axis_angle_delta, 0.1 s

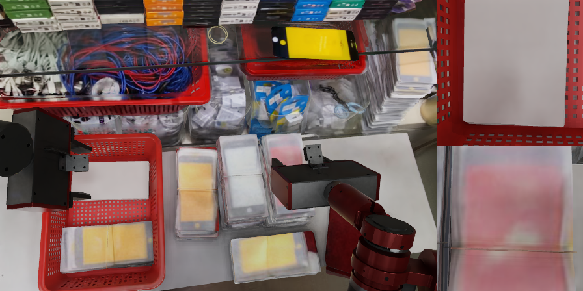R 518 -45 136, 52 0 -85, 0 -100 0, 78. L 546 358 104, 3 -36 -93, -100 3 -5, 78. Camera 367 208 781, 29 -15 -94, -12 -99 12

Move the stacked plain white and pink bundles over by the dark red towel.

right position: -0.5 0.0 -1.2; rotation: -0.29 -0.44 -0.85 0.6
left position: -0.1 -0.5 -0.7; rotation: 0.60 -0.30 -0.74 0.7; gripper: 7.8
